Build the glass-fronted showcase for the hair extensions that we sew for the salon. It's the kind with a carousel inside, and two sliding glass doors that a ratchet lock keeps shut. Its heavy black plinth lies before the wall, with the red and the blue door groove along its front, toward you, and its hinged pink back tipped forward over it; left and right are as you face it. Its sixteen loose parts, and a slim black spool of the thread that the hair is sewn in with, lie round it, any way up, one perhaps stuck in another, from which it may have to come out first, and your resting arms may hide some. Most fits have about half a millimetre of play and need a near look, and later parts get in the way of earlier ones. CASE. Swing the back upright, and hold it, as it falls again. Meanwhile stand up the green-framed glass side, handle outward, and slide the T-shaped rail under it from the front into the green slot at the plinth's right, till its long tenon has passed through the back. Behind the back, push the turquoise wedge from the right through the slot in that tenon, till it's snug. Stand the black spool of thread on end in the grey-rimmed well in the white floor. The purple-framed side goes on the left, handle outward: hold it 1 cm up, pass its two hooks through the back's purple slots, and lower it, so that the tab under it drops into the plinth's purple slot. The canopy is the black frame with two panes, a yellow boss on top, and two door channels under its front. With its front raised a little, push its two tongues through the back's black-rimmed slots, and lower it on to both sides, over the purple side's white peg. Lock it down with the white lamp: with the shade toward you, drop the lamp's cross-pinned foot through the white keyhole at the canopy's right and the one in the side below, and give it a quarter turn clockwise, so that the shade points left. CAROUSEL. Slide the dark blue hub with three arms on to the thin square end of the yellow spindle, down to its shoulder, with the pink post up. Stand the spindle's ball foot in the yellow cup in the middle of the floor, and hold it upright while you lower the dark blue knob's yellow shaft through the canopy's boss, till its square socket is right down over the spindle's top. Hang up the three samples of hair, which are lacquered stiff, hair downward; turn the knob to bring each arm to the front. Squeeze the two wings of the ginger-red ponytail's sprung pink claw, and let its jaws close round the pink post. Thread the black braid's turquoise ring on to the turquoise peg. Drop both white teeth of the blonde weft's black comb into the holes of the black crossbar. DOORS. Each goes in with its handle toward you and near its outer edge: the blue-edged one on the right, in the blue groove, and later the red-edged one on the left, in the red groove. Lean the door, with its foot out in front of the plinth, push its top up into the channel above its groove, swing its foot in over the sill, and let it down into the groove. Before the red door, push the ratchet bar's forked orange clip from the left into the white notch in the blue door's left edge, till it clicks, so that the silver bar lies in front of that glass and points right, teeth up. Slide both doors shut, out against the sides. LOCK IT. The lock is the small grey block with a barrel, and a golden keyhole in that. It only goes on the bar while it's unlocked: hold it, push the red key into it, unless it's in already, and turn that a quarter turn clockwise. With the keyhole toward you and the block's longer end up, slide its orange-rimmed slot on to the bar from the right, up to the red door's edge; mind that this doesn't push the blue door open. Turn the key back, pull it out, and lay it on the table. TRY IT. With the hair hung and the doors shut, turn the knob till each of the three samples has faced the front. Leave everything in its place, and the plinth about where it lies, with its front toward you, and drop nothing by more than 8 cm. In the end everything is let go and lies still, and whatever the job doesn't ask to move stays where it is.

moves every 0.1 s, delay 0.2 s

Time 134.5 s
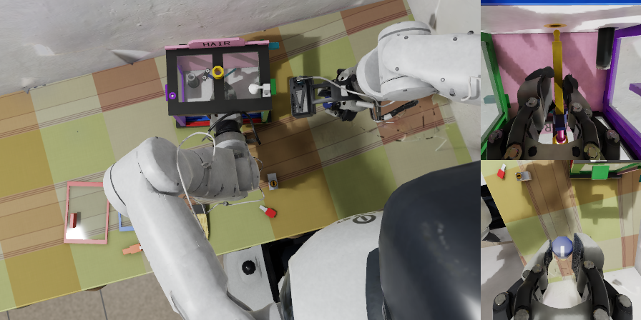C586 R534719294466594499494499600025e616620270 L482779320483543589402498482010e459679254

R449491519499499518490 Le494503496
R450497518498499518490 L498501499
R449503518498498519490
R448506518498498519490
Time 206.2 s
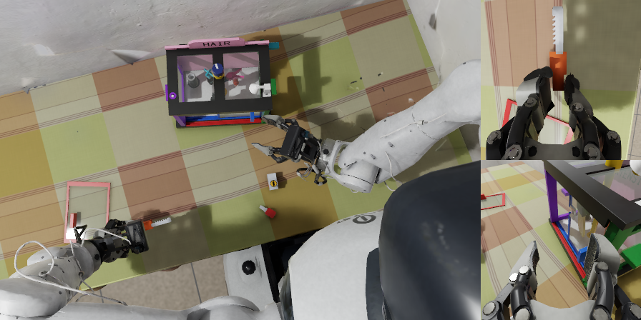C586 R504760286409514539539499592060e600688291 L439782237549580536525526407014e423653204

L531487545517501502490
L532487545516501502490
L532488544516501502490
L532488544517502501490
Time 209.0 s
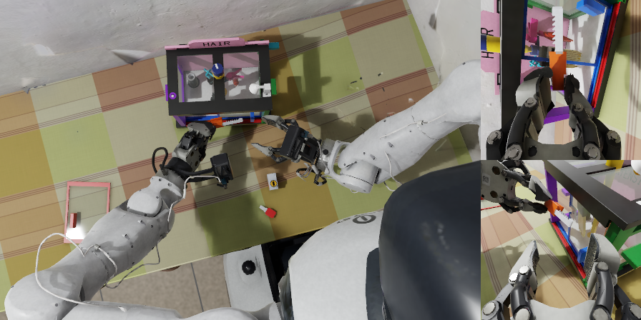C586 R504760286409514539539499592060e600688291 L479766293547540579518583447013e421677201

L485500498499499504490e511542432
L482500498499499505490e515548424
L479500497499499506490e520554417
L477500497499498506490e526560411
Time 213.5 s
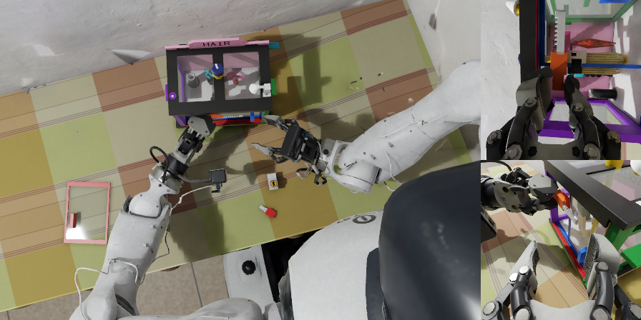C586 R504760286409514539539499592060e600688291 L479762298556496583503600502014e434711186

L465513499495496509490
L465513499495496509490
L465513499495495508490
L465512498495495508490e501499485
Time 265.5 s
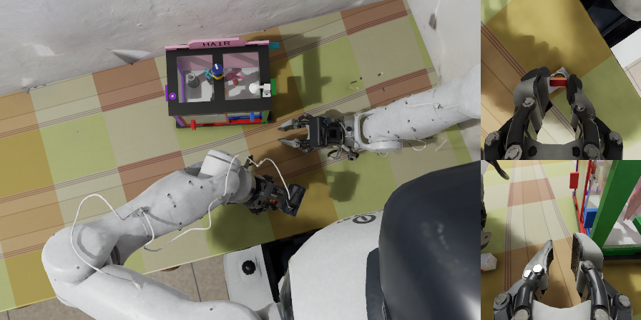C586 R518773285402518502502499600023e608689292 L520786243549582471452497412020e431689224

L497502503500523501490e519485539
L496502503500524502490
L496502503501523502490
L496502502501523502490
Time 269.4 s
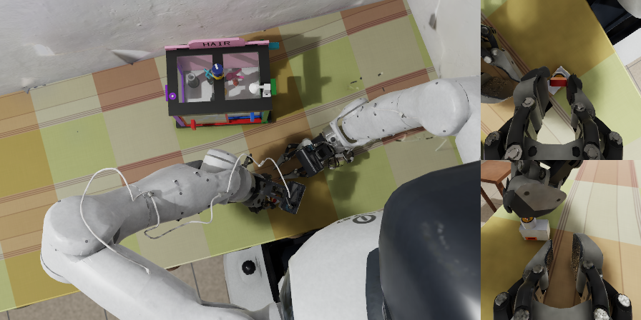C586 R518788260416525452450498586023e592697287 L519786245552583480468497405020e432677230

R501504493500496500500 L501499499500496499490
R501504493500497499500 L501499499500496500490
R501504492499497499500 L501499499499496500490
R501504494 L501498500499497499490
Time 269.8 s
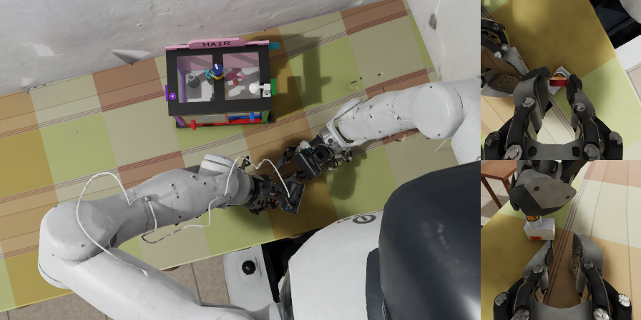C586 R518789258419526448446498584023e590698286 L519786245553583483474497404020e431677228

R501503497
R501501498 L502499500
R501501498 L502499500
R501501498 L502498500
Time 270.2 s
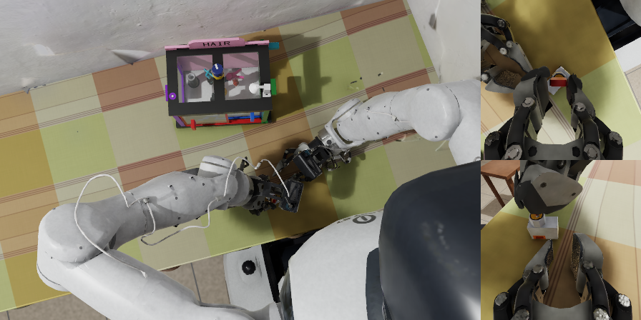C586 R518790257420526447444498583023e590699286 L519786245554583484476496403020e430677228

R501501498 L501498500
hold
hold
hold
hold
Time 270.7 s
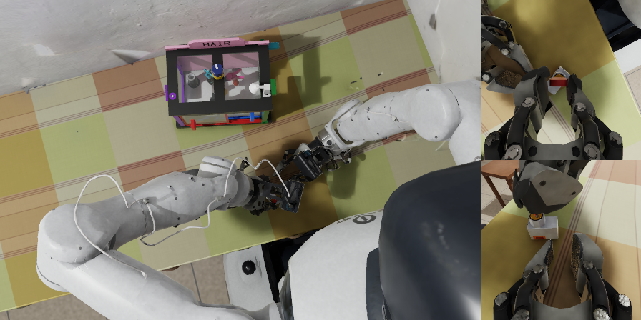C586 R518790257420526446444499583023e589699286 L520786245554582484476496403020e430677227

R496500498
R493500497
R493499498
R494499499 L500501500
R493499499
R493500498 L500502500
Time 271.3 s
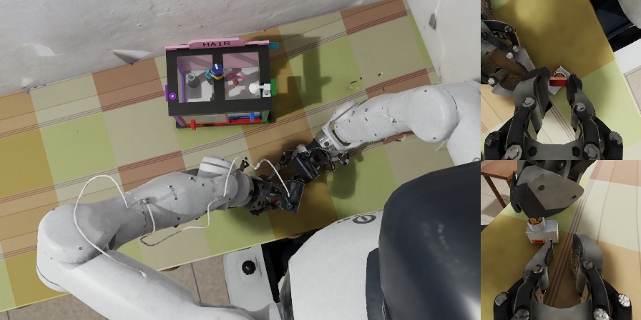C586 R516790256420526446444499583023e589699285 L520786245554582484476496403020e430677227

R494500498
R497500500
R498499500 L500502500
L500502500501508500490
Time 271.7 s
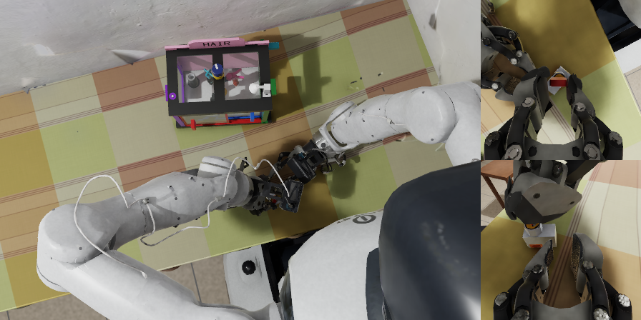C586 R514790255420526446444499583023e588699285 L519786245554582484476496403020e431677228

L500501500501516500490
L500501501500519501490
L499501502500519501490
L499501502500519501490
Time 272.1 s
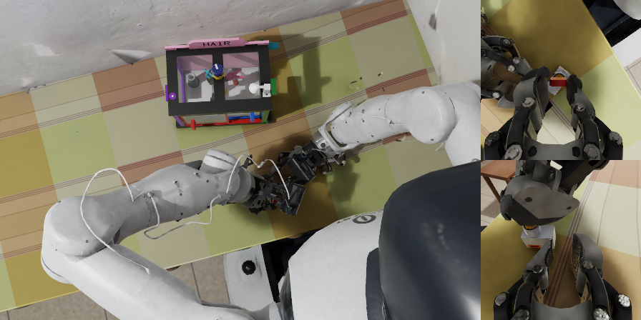C586 R514790255420526446444499583023e588699285 L520786244551582474458497409020e434677233

L499501502500519501490
L499501502501519500490
L499501502501518500490
L498501501500518501490
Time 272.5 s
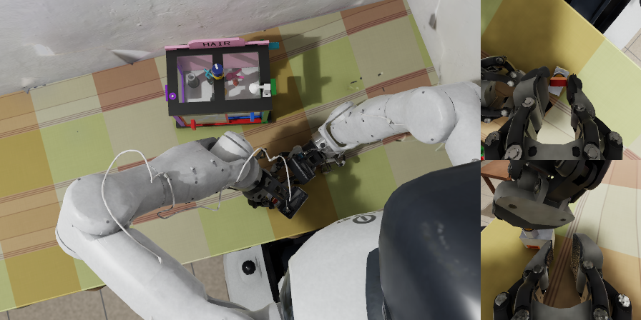C586 R514790255420526446444499583023e588699285 L519786243541582461434497425020e441676241

L498501501500519501490e528487526
L499501501500519501490e530485526
L497501502501520502490
L498501502501511501490
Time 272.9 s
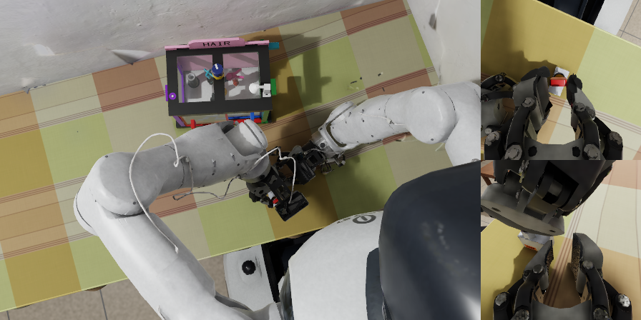C586 R514790255420526446444499583023e588699285 L519786243529582451416497446020e449673249

L499501502
L498501501
L498501501
L498501501
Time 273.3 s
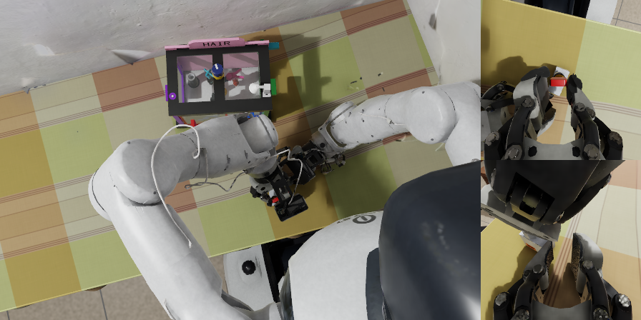C586 R514790255420526446444499583023e588699285 L518786243524582449411497454020e454671253

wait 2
R509500502
R515500503
R514501504
R507501497
R503500491
R503500492
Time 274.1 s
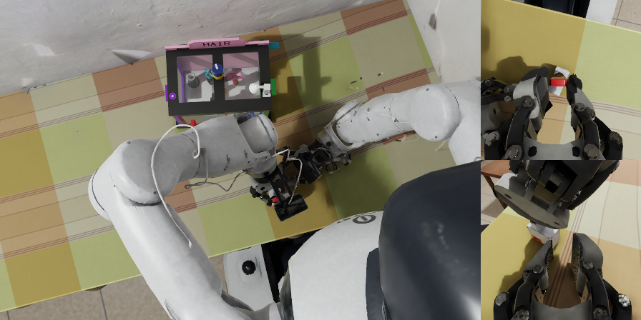C586 R518790255420526446444498583023e590699286 L518786243524582449411497454020e454671253

R499500497
R496500501
R494500501
R494500501
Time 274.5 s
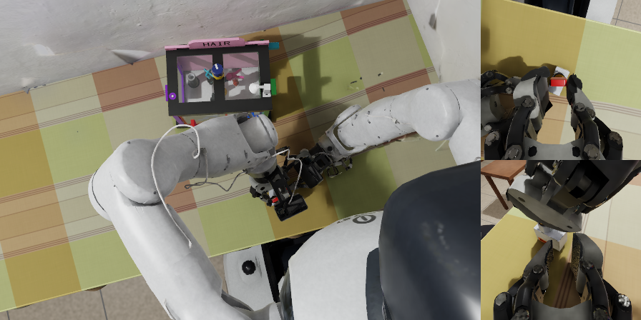C586 R518790253420526446444499583023e589698286 L518786243524582449411497454020e454671253

R494500501
R494500501
R494500500
R494500500
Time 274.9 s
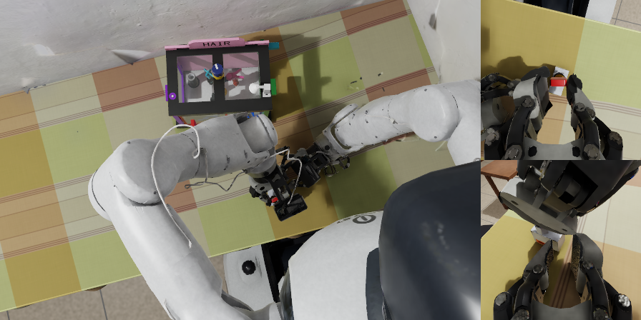C586 R517790253420526446444499583023e589699285 L518786243523583449411497454020e454671253

R495499500
R497499500
R497499500
R498499500
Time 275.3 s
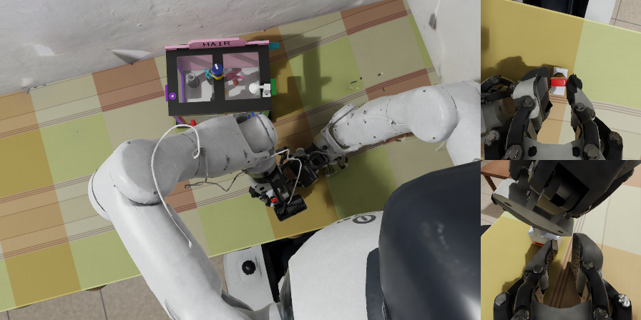C586 R516790253420526446444499583023e588699285 L518786243523582448411496454020e454671253

R498499500
R498499500
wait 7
R499500499
R498500499
R498500498
R498500498 Le507493504
Le507493504
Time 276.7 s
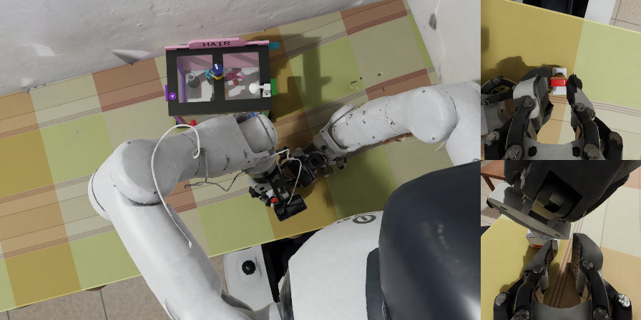C586 R515790253420526446444499583023e588699285 L518786243523582448411496454020e455671253

hold
L502500501
L502500501
L502500501501500499519
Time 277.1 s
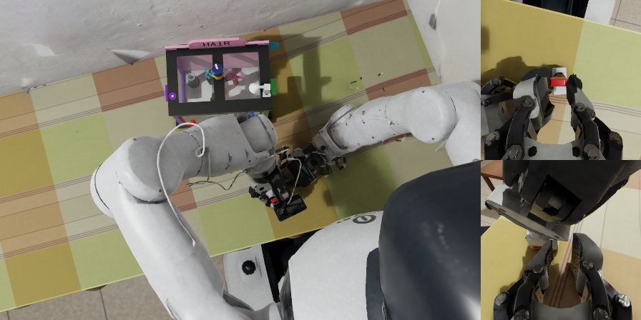C586 R514790253420526446444499583023e588699285 L518786243523582448411496455020e456670254

L502500501500500499519
L502500500500499500515
R503503501 L502499498
R503502501 L502498498
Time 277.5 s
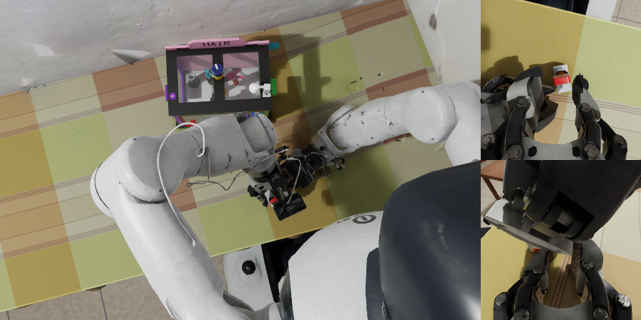C586 R514789253420525446444499583023e588699285 L517787244523583450411497454037e456670254

R503502501
R502501501
hold
hold
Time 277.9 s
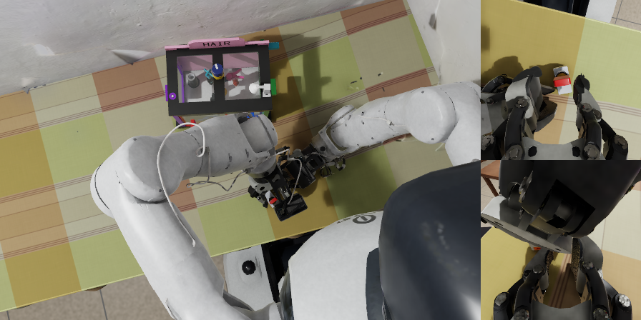C586 R514790253420526446444499583023e588699285 L518786243523583449411497454037e456670254

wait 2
R507498507
R515496512
R514494519500503500500
R510491521500507501500
R503487525500513502500 L497504501500494499500e498499499
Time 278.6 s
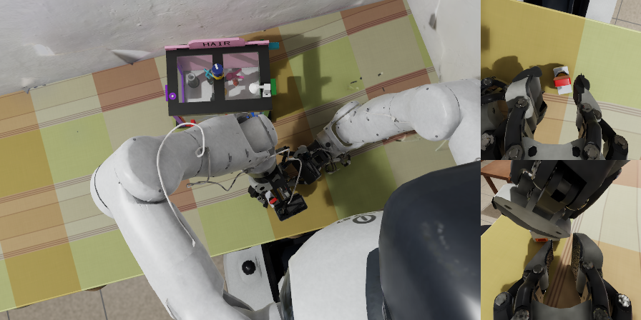C586 R519788257419526447445499584023e591697287 L518786243523583449411497454037e456670254

R498484528499517502500 L495508502499487499500e490502494
R496482529498518503500 L491511502499487501500
R496481530499519503500 L494511501499490500500
R498489517499511502500 L497507500499495500500
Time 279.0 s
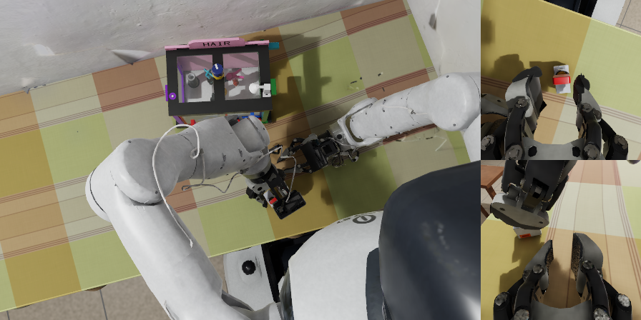C586 R519783268409523467465498594023e598693289 L517789244531582452419497442037e454670252

R498489514499509502500 L498507500
R497489518499511502500 L499508500
R497489518499511502500 L500508500
R498493510500506501500 L500505499500500500500
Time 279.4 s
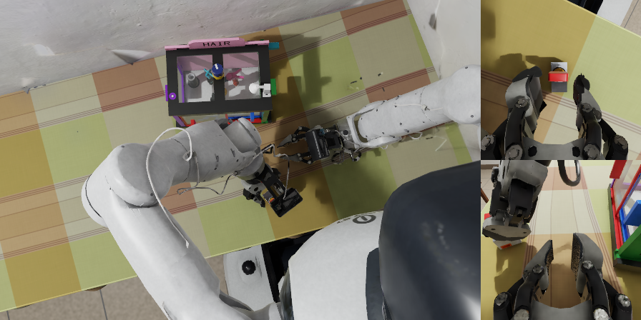C586 R519778276404521483482499598023e603691291 L516791245533582453421496438037e452673251

R498494507500505501500 L500504499
R497493510500506501500 L500505500
R498493509499506501500 L499505500
R498494508500505501500 L500504499
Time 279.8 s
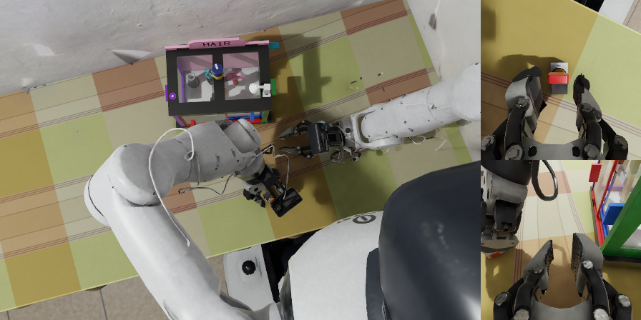C586 R518776280402520492492499600023e606690291 L516793245533582453422496438037e452674251

R498496506500504501500 L500504499
R498496506500504501500 L500504500
R499496506500504501500 L500503500
R499496505499503501500e498498500 L500503499
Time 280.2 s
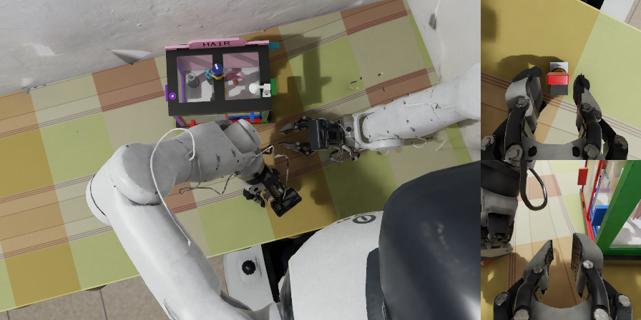C586 R518774284402519499499499600023e607689292 L516794245533582453422496438037e453675252

R498496505500503501500e497498500 L500503499
R499498501 L500502499
hold
hold
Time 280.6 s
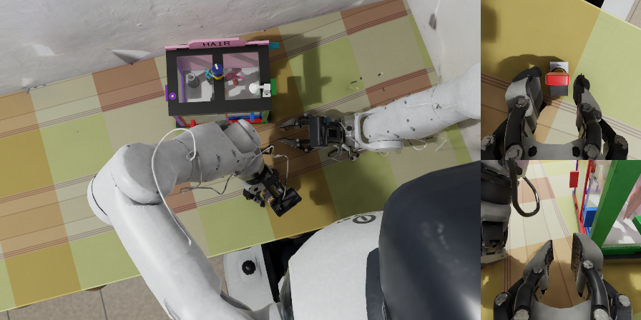C586 R518774285402518502502499600023e607689292 L516795245533582453422496438037e453676252

hold
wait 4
L500500500500500500462
L500500500500500500462
L500500500500500500477
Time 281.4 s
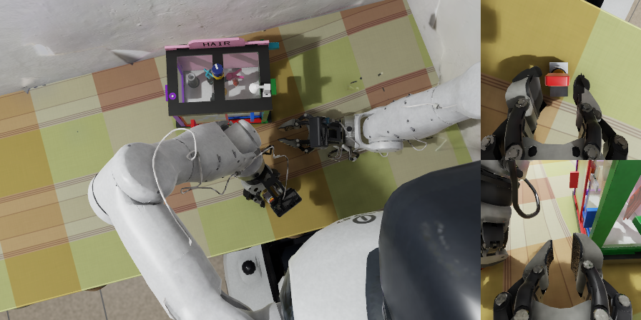C586 R518773285402518502502499600023e607689292 L516795244533582453421496438024e453675252

L500500500500500500477
L500500500500500500477
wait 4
L499486501501500500490
L499471501
L498470508507502502490
L497477514513504505490
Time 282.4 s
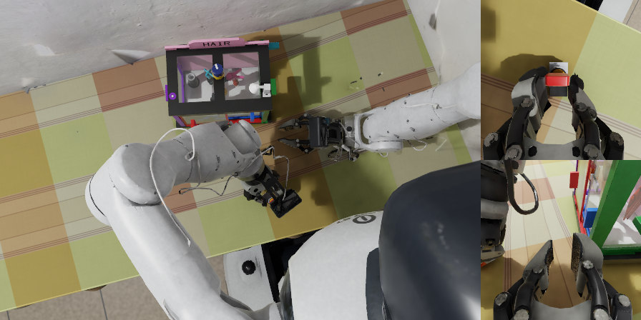C586 R518773285402518502502499600023e607689292 L516789245532583455421497439023e451670251

L496482516516506506490
L496485518518507507490
L495487519520507507490
L495487519520507507490
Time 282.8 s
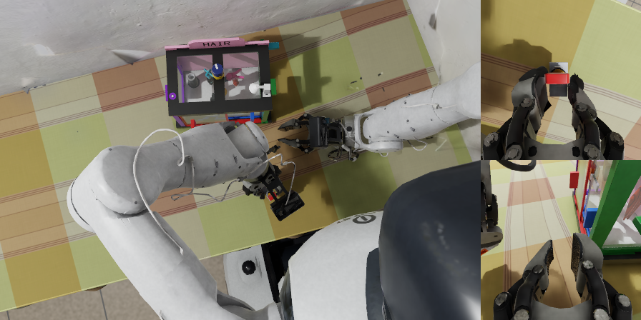C586 R518773285402518502502499600023e607689292 L513784252521594472416503445023e449662249

L495488519520508508490
L496488520520508508490
L496488519520508507490
L496488519520508507490
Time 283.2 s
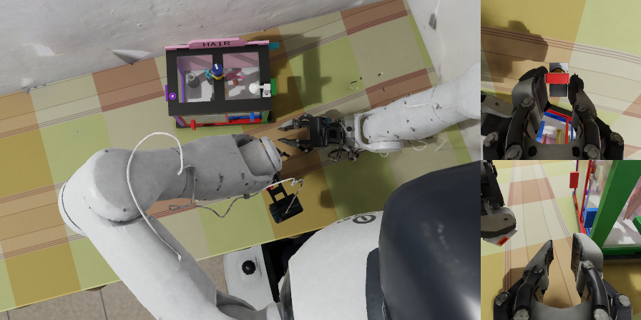C586 R518773285402518502502499600023e607689292 L510780262509600500411508456023e450656248

L495489518520508508490
L495489518520508509490
L495490517520508508490
L495490516520509508490
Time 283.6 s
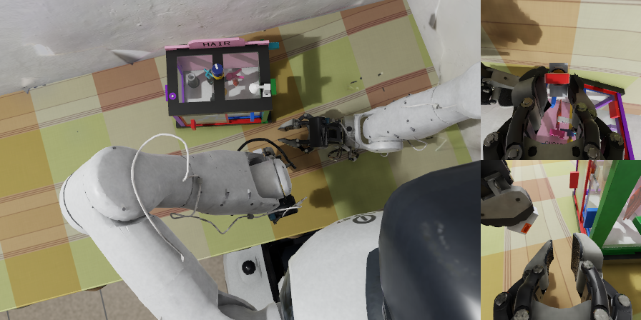C586 R518773285402518502502499600023e607689292 L507775272499595531405509469023e452655249

L494491515519508508490
L494491516519508508490
L494492517518507508490
L495494517518506508490
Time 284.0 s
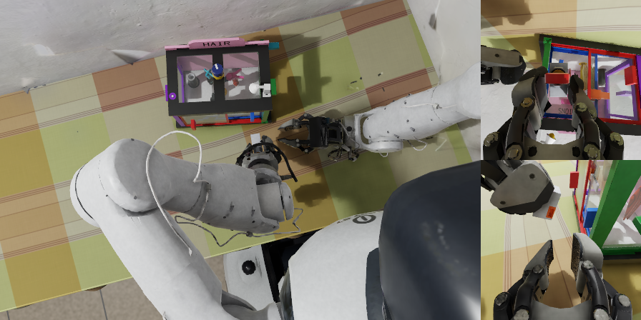C586 R518773285402518502502499600023e607689292 L505770282495580559402506483023e455658252

L496497519515504506490e512514509
L496501519512503504490e510513507
L497501523512501502490
L497503522510500501490
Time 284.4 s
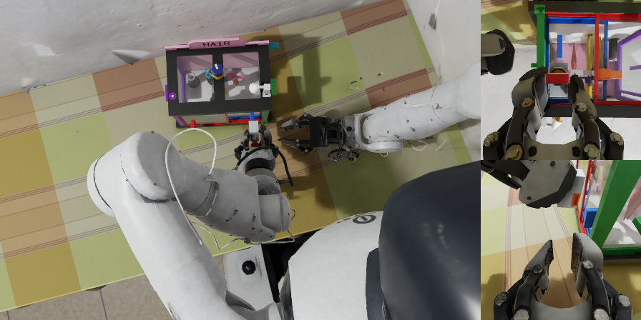C586 R518773285402518502502499600023e607689292 L503767292493562578400500491023e459664255

L499502513505500501490
L499501504
hold
hold
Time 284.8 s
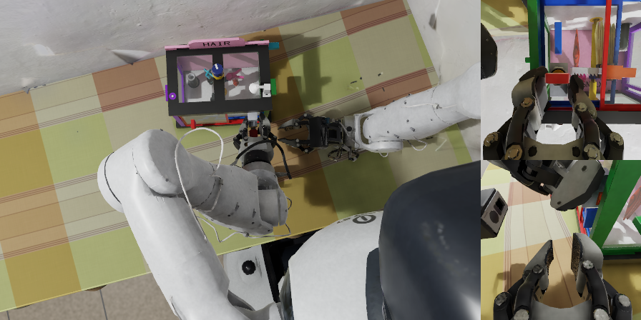C586 R518773285402518502502499600023e607689292 L503768297493557582400500491023e460667256

hold
L499499502
L498500503500500499490
L497500502
L495499501
L496499500
L497500500
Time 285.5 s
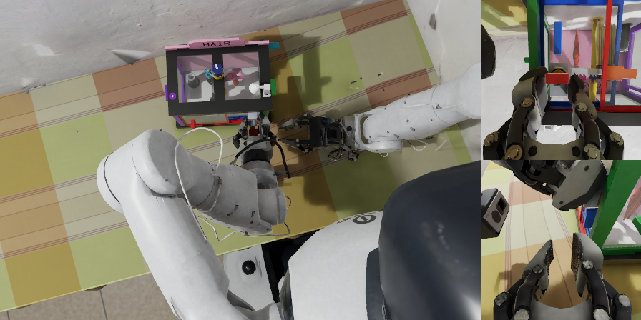C586 R518773285402518502502499600023e607689292 L502768298493557582400501491023e460666256

L496500499e493503496
L496500500e492503496
L496501499
L497500499
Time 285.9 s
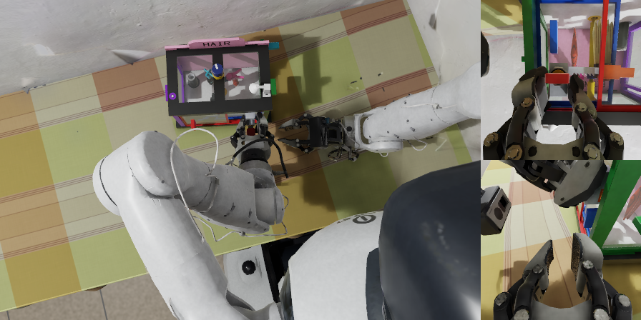C586 R518773285402518502502499600023e607689292 L501768298493557582400501491023e458666255

L497500499
L498500500
hold
hold
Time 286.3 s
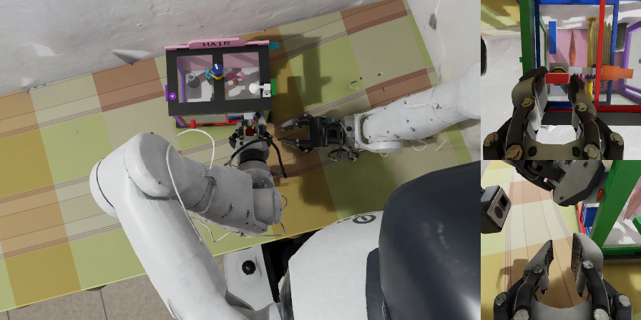C586 R518773285402518502502499600023e607689292 L500768298493557582400501491023e458667255

L501500500
L504500500
L504500500
L503501501500500501490
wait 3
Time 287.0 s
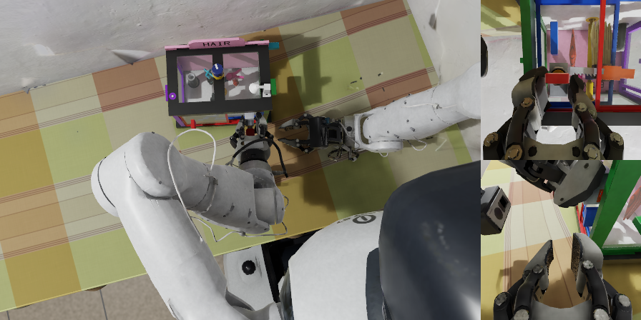C586 R518773285402518502502499600023e607689292 L501768298492557582400500491023e458667255

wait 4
L500501500500500501490
hold
L499501500
L497501500
L496500500
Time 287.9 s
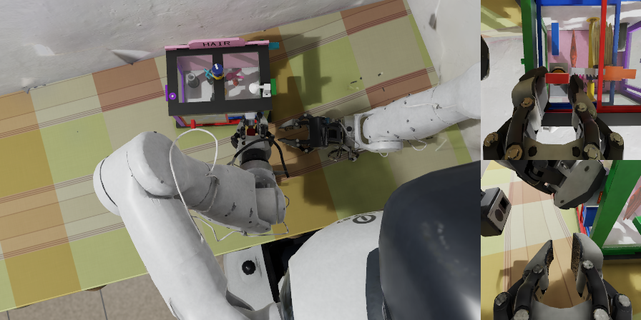C586 R518773285402518502502499600023e607689292 L501768298492557582400499491023e458667255

L496500500
L496500500
L496500500
L497500500
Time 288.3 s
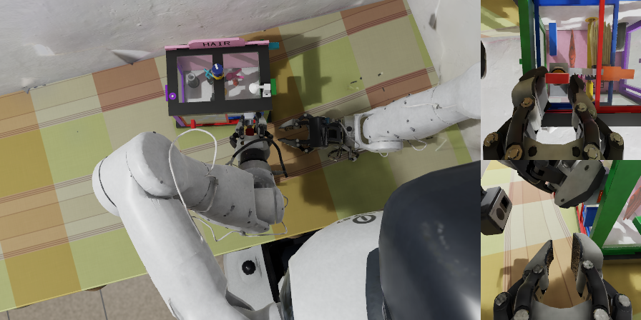C586 R518773285402518502502499600023e607689292 L500768298492557582400499491023e458667255

hold
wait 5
L497500500500500501490
L495500499
L495500499
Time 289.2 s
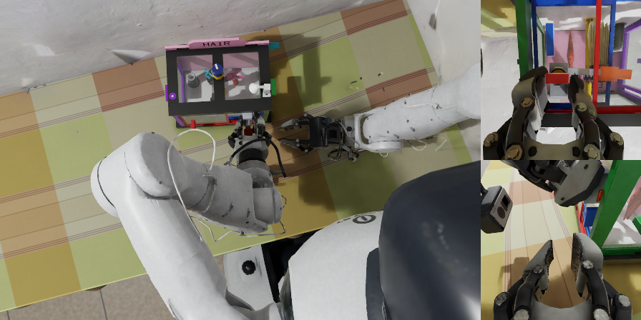C586 R518773285402518502502499600023e607689292 L499769298492557582400499491023e458667255

L495500499
L495500499
L494500499
L495500499500500501490
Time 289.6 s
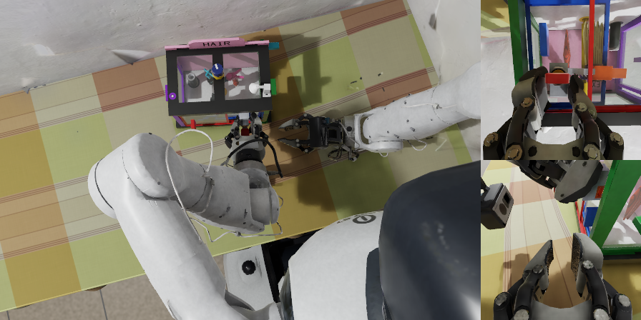C586 R518773285402518502502499600023e607689292 L497768298491557582400498491023e457666254

L495500499
L497500500
hold
hold
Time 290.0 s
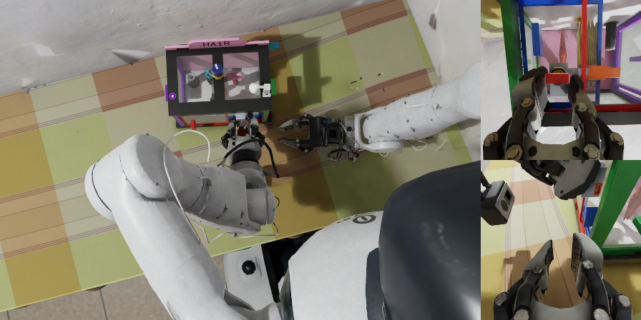C586 R518773285402518502502499600023e607689292 L495768298491557582400498491023e456665254

hold
R497501502500507501500 L497500499
R495502503500515502500 L495500499
R494504499499517503500 L494500499
R494504499499517503500 L494500499
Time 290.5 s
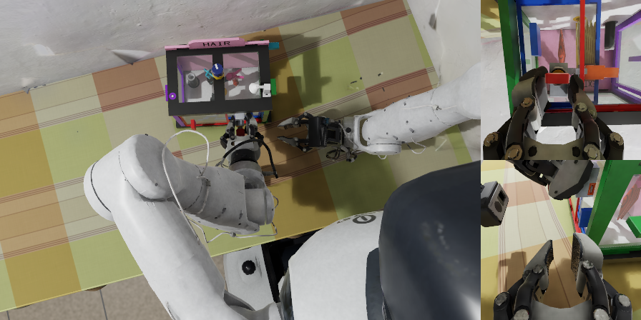C586 R517774287402516514513497599023e608692291 L494768297491556582400498491023e456665254

R494504500499517503500 L494500499
R495504499499517503500 L495500499
R495504499499518503500 L496500499
R494504499499518503500 L497500500e493502495
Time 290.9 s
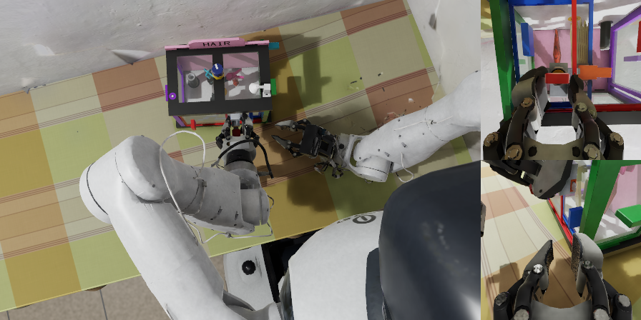C586 R514775288408512538538497592023e609701288 L492768297491556582400498491023e454664253

R492504500499517502500 L497500500e492502495
R491504501499516502500 L497500499
R489503503500514502500
R489503503499512501500
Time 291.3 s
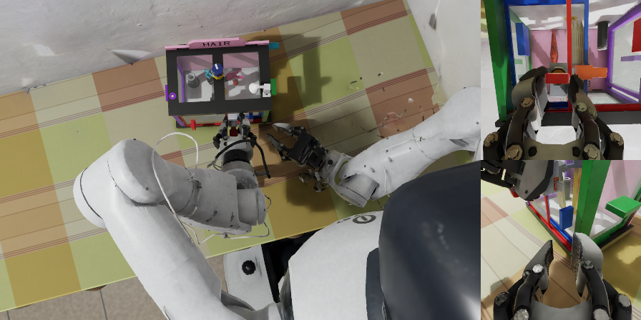C586 R511776289421509560561498580023e608712282 L490768297491556582400498491023e453664252

R490502503499510501500
R492501502500507501500
R494501502500506500500
R495501503500505500500
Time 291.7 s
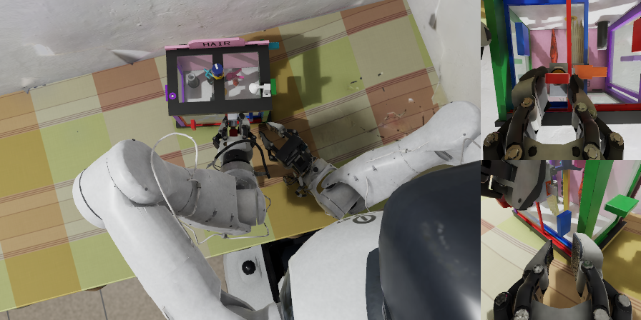C586 R507777291430509571571499570023e605719277 L490768297491557582400498491023e452664252

R494501502499505500500
R495502502500505500500
R495501502500505501500
R498501501499503500500
